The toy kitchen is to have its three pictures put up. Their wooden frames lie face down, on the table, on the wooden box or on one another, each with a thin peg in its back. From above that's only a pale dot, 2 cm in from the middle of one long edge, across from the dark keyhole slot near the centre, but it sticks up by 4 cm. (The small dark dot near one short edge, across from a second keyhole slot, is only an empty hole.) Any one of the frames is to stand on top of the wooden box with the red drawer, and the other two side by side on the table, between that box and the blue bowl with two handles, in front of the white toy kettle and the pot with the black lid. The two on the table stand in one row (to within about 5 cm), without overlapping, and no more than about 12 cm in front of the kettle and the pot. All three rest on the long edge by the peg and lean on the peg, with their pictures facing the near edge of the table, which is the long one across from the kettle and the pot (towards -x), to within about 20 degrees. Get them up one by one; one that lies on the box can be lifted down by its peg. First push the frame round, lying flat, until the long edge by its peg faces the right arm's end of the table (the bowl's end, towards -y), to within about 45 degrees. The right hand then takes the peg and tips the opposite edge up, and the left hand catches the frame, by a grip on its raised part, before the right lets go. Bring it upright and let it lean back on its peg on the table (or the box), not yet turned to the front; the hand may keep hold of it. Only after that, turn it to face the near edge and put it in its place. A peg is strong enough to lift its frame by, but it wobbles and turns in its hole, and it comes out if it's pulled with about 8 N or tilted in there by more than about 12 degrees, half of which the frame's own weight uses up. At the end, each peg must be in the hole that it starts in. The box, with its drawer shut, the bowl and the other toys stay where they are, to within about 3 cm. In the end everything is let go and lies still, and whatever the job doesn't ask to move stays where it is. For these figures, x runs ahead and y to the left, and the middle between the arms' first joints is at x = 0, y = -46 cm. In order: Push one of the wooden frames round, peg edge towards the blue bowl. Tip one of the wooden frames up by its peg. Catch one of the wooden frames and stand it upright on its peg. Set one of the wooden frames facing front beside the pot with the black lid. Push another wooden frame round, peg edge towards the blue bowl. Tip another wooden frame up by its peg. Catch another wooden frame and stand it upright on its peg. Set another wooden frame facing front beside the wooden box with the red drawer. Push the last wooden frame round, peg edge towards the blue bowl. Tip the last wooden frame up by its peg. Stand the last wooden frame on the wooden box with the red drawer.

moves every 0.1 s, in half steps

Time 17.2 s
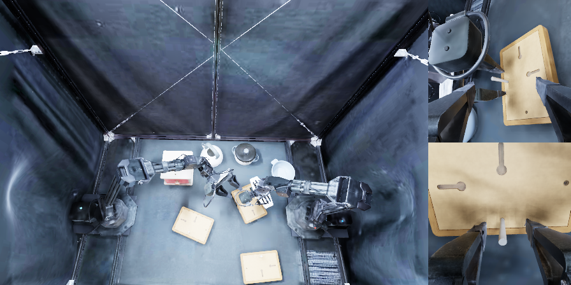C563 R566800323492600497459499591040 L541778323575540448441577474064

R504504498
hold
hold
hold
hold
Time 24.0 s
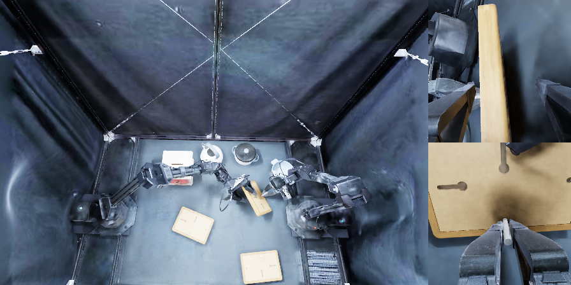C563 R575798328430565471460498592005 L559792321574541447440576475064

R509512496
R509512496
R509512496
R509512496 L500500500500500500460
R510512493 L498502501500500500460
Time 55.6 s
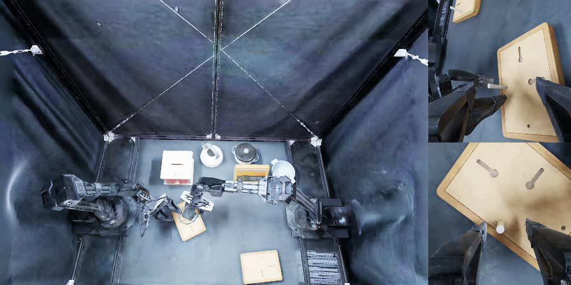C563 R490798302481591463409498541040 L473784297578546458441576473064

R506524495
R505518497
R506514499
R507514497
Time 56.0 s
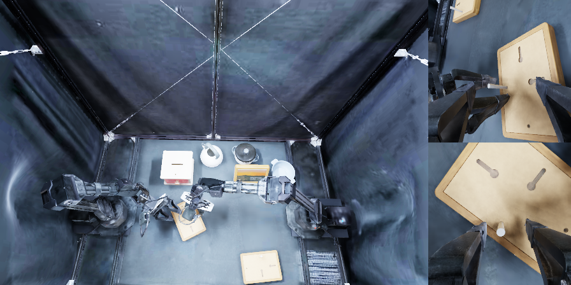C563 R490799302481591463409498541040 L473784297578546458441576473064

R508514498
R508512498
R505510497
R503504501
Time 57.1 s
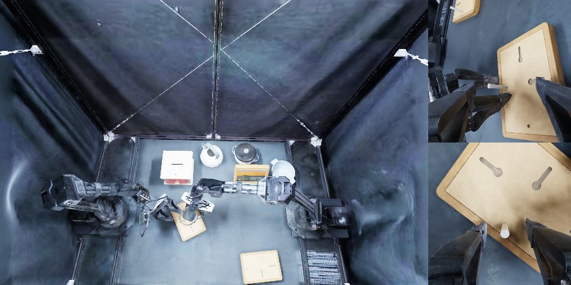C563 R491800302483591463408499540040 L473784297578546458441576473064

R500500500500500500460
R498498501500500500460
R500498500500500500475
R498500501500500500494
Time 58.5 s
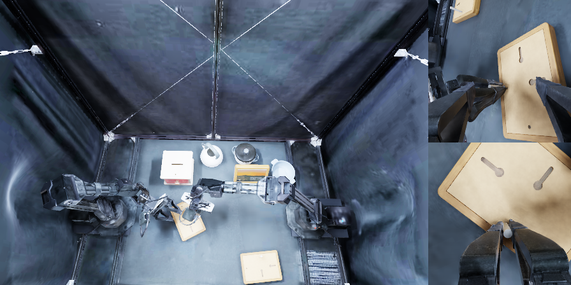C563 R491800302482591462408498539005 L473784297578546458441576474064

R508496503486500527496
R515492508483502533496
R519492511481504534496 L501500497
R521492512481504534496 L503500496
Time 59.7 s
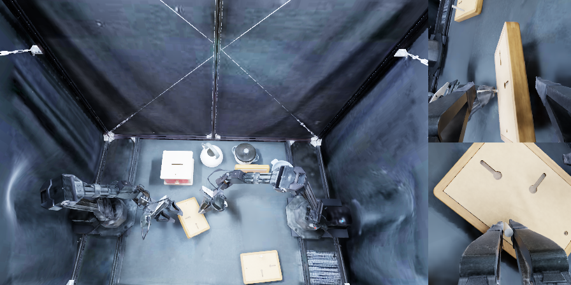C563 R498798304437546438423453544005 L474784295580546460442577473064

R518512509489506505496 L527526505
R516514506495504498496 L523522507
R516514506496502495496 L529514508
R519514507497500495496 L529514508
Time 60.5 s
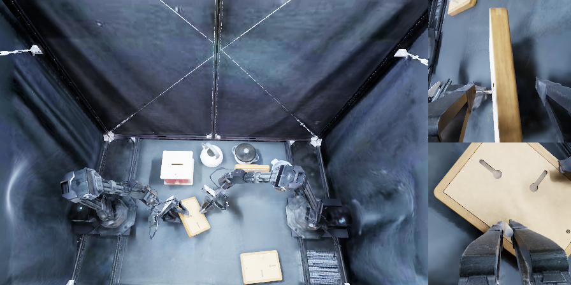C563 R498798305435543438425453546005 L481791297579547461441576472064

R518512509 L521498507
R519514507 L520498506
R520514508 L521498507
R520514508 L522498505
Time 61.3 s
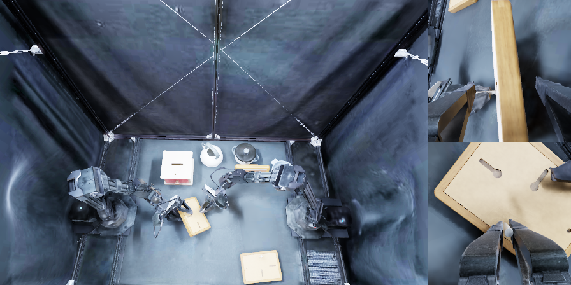C563 R499798305435542437425453546005 L484792298579547461441576471064

R518514505 L507494501
R513512505 L505492502
R511512504 L504494500
R508510503
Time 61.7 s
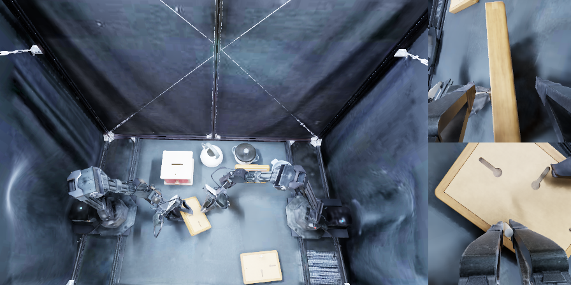C563 R500798306435542437425454547005 L485791298579547461441576472064

R508508503 L503496501
R508510503
R508510503
R508510503
R508510503
R510510502
R508510503
R508512503
R508510503
R508510503
R508510503
R508510503 L500500500500500500460
R508508503 L500500500500500500460
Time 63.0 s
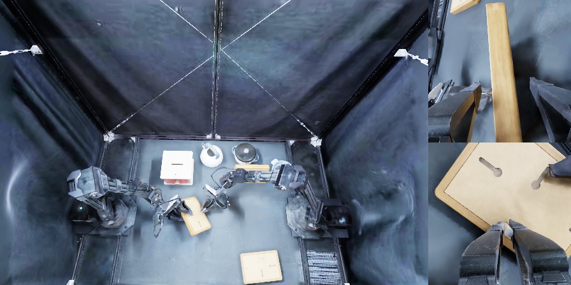C563 R500798306435542437425454547005 L485791298579546461442576472051

R508510503 L500500500500500500460
R508510503 L500500500500500500478
R508510503 L497504499500500500488
R508510503 L500502500500500500488
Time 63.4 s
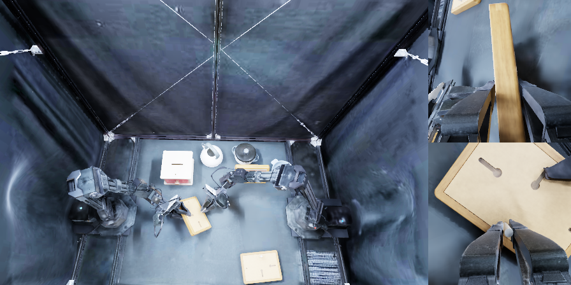C563 R500798306435542437425454547005 L485791298580546461442577472021

R508510503 L497502499500500500488
R508512503 L497502499
R508510503
R510512502
R507508501
R508510503
R508512503
R508510503
R506510504
R505504502499500498536
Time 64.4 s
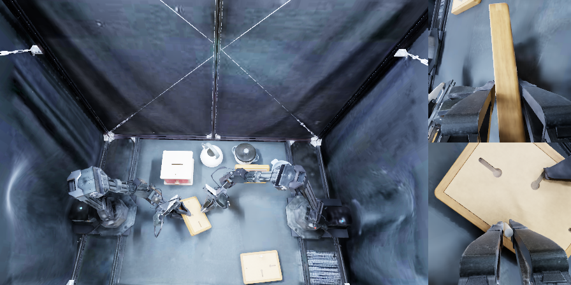C563 R500798306435543437425454547009 L485791298580546461442577472021

R503502501500500500536
R500502500500500500526
R496496497500500500507
R514476511
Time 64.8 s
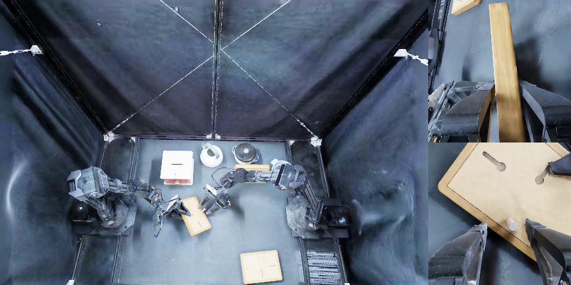C563 R501799306435544438424454546039 L485791298580546460442577472021

R530456525
R534442534
R528424517 L505490502494500512490
R522416491 L510478506488500521490
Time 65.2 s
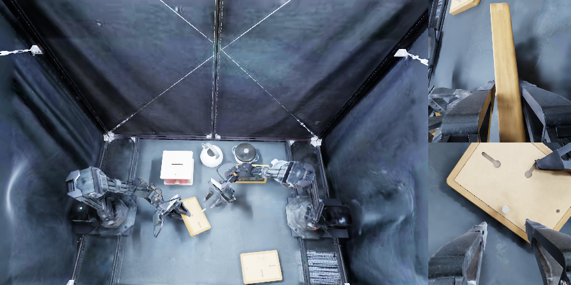C563 R507791312435545439424455547039 L485790298578548459439573469021

R516416479 L516472510491500522490
R516420468 L518474514493500521490
R516416459499496503500 L522470514493502521490
R515422457 L523470516493502519490
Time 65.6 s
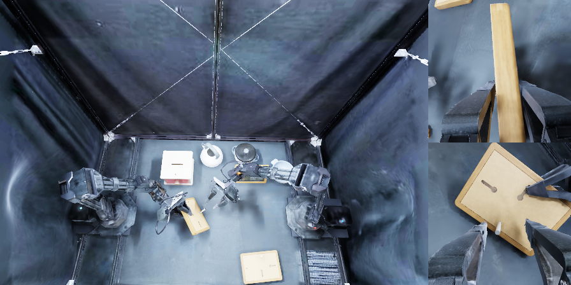C563 R510779308435545439424455547039 L486788299568557454427558463021

R517422456 L523470516493502519490
R522422458 L528470516492502520490
R520426459 L528468516493500517490
R524428457 L528474516491500518490
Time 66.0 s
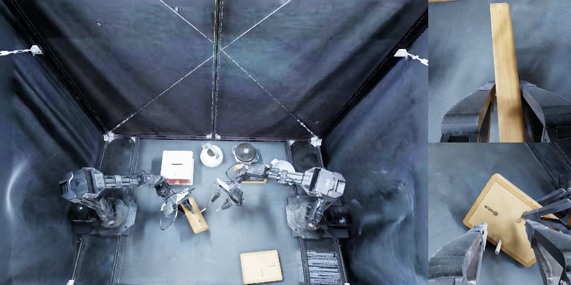C563 R513767303435544438424454547039 L488785300559563450419543459021

R527428456 L530474517490500520490
R527432458 L528478516491502518490
R531432458 L528478517491502518490
R535430458 L530480517490500520490
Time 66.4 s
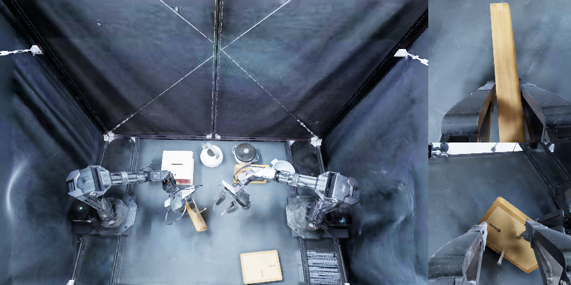C563 R518755297435544439425454547039 L490783302548568444414526457021

R534436459 L532480516491500518490
R520460473 L536482518488500521490
R507482483 L536484520485498525490
R501492488 L539488521483498530490
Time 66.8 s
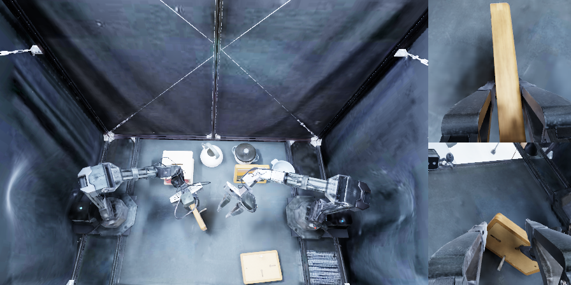C563 R522749294434544439425453547039 L494783303535570438411504455021

R499494489 L539490521483500530490
R499494489 L539494521484500528490
R500494491 L539494521484500523490
R499496494 L532496516490500516490
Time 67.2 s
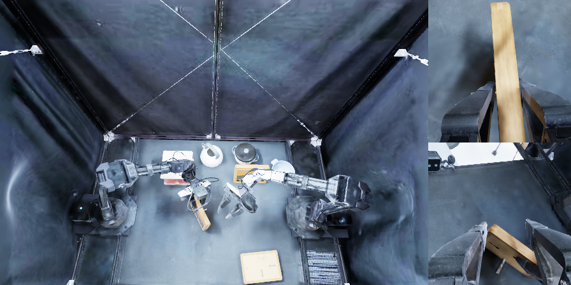C563 R522749293435544438424454546039 L498784306522569431412483455021

L526498512493500512490
L525498510495500509490
L524500508495502509490
L522504509495502509490
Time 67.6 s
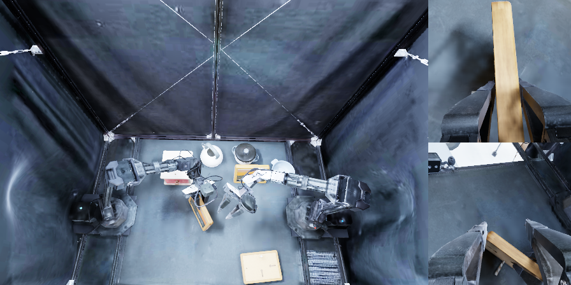C563 R522749293435544438425454547039 L500785307515566426415470456021

L520506510495500509490
L517504507
L513500505
L511502504
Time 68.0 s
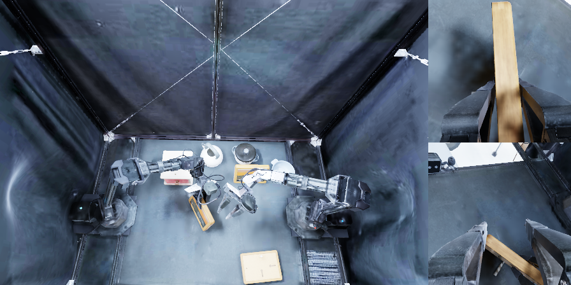C563 R522749292435544438425454547039 L501786308512564424417465457021

L511502504
L509502505
L511502504
L510502502
L508502503
L511502504
L511502504505502496518
L508502503505502496518
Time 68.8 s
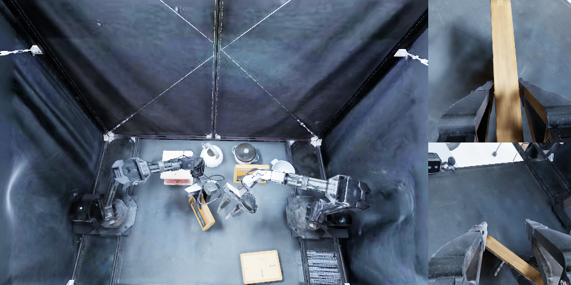C563 R522749292435544438425454547039 L501786308511565425417464457024

L510496502504502494513
L512488501502500495500
L511488499
L506492499
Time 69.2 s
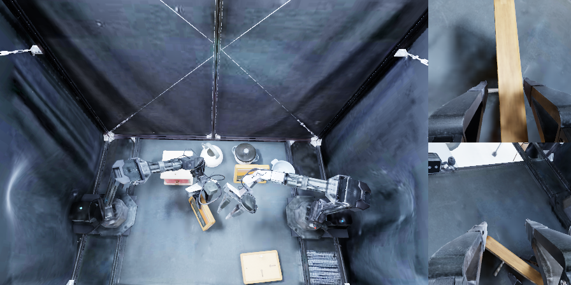C563 R522749292435544438425454547039 L502787309512566426417466457037

L504492498
L502496499
L501496497
L502496499
L502496499
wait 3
L499498498500500500472
L499498498500500500472
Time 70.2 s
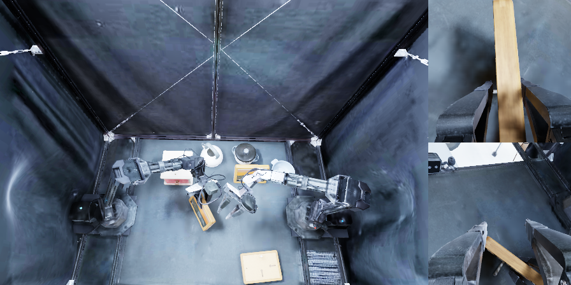C563 R522749292435544438425454547039 L503786309512566425417466457024

L500498500501500497483
L500500500500500500488
L500500500500500500488
L498500501500500500488
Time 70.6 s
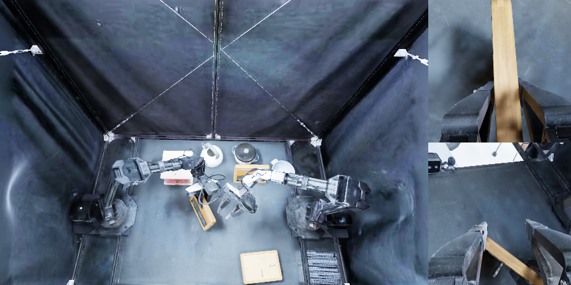C563 R522749292435544438425454547039 L503786309512566426417466456021

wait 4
L503482510500488500490
L504464518500474500490
L509462527500462500490
L510472540499454498490
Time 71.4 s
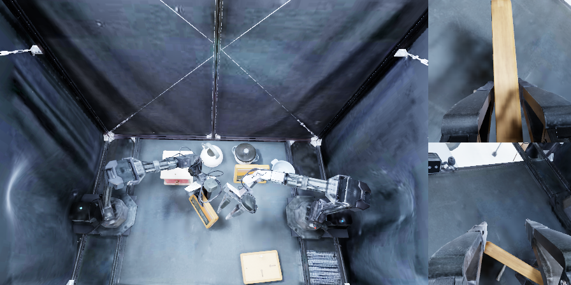C563 R522749292435544438425454547039 L504781311523566429423468445021

L515486544497452499490
L515494546498452501490
L515498546498452501490
L515500544498454501490
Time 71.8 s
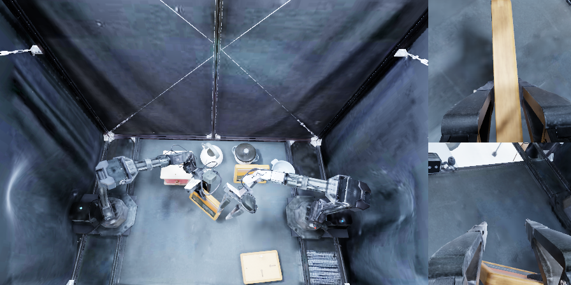C563 R522749292435544438425454547039 L506780318540566437439468428021

L515502546497452499490
L514504547497452499490
L514502547498452501490
L514502547498452501490
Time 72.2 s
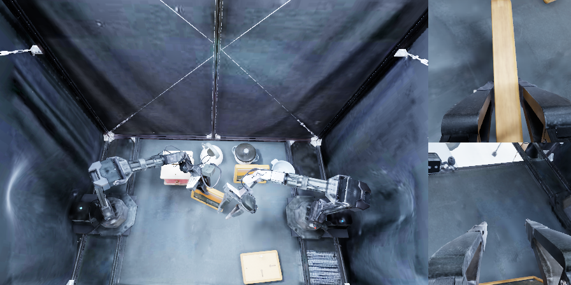C563 R522749293435544438425454547039 L509780325556566450460468414021

L514502547498452501490
L511504546498452501490
L510506548498452501490
L509506547497452499490
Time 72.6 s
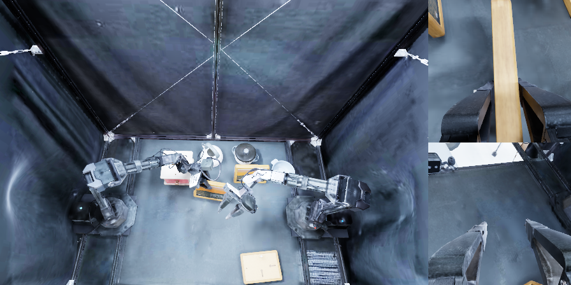C563 R522749293435544438425454547039 L512779332567566467485468406021

L509508560498468501490
L510508571498486501490
L511508577
L508512567
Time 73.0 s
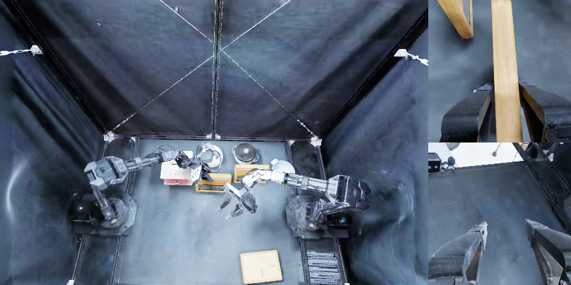C563 R522749293435544438425454547039 L513779343572565475497467406021

L506520550
L507524541
L505526538
L503524534
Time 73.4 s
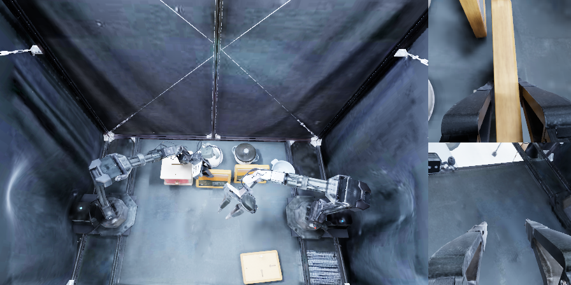C563 R522749293435544438425454547039 L513782348571566475497467406021

L504520531
L505518529
L504518527
L504516527
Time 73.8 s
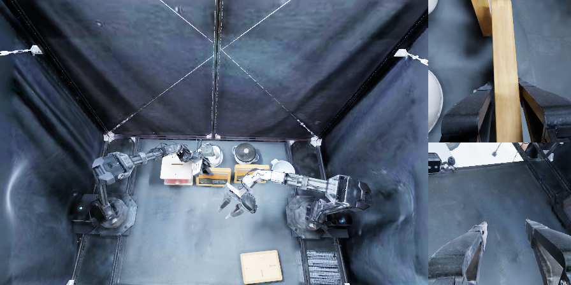C563 R522749293435544438425454547039 L513784351571566475497467406021

L505518529
L505514524
L504510518
L504508513
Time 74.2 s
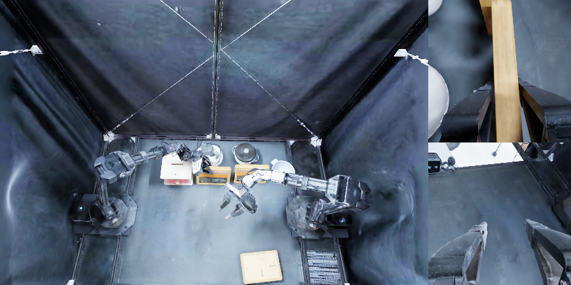C563 R522749292435544438425454547039 L513785353571566475497467406021

L504506513
L503508512
L503508512
L503504512
L503502505
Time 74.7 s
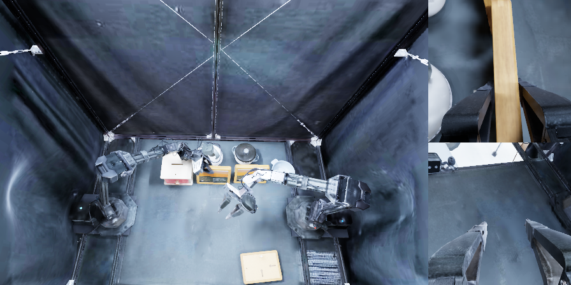C563 R522749292435544438425454547039 L514786354571566475498467406021

hold
hold
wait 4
R499500503500502500461 L500502500500498500519
R500498500500502500461 L500498500500498500519
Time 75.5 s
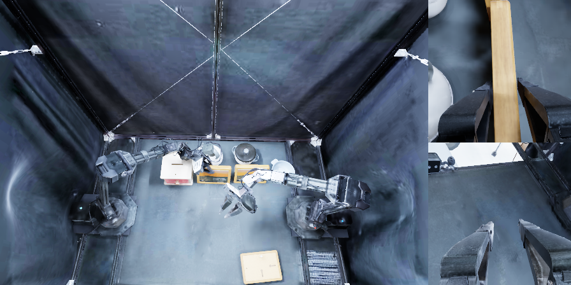C563 R522749293435544438425454547015 L514786354572565475498467406031

R502500499500500500475 L497500499500500500515
R502500499498500501495 L498502496
L498504496
hold
